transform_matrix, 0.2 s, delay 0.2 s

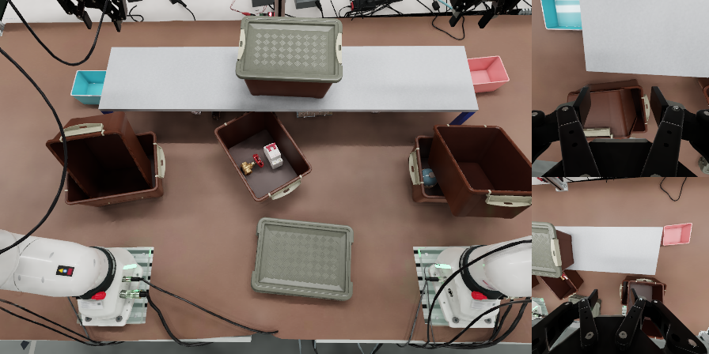R 529 -422 444, -13 12 -98, 1 -99 -12, 70. L 548 432 443, 2 15 -99, -2 -99 -15, 64. Camera -43 32 1036, 32 2 -95, 0 -100 -3
right matrix: 0.991 0.010 -0.135 0.529 0.025 -0.993 0.116 -0.422 -0.133 -0.118 -0.984 0.444; gripper: 0.070
left matrix: 1.000 -0.016 0.020 0.548 -0.019 -0.988 0.152 0.432 0.018 -0.152 -0.988 0.443; gripper: 0.064

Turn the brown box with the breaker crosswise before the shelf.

right matrix: 0.977 -0.005 -0.215 0.484 0.046 -0.972 0.232 -0.293 -0.210 -0.236 -0.949 0.452; gripper: 0.052
left matrix: 0.988 -0.016 0.154 0.606 -0.068 -0.938 0.339 0.329 0.139 -0.346 -0.928 0.397; gripper: 0.040
